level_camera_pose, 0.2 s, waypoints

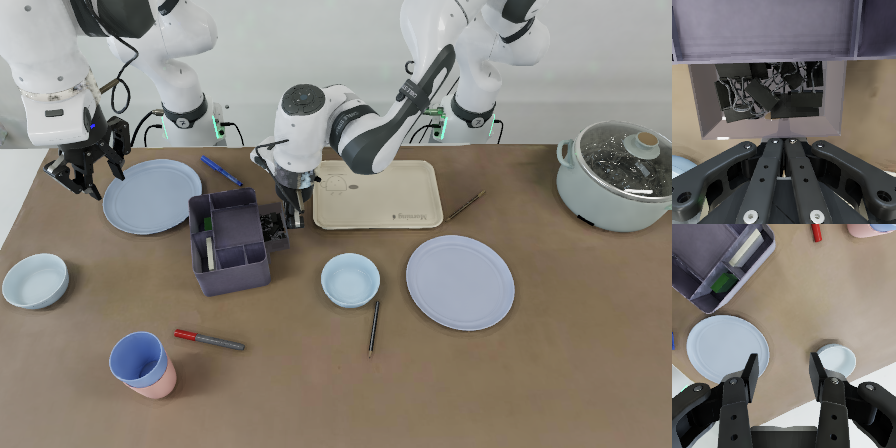R -367 594 501, -6 100 -1, -51 -4 -86, 48. L -82 830 593, -12 99 -1, -21 -2 98, 0. Camera 886, 2 81 58, 100 -2 0
R408649375494600499449496414048 L479708398488599499479498598000

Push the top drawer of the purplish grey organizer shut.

R408649375494600499449496414049 L472710394492600498477500597000
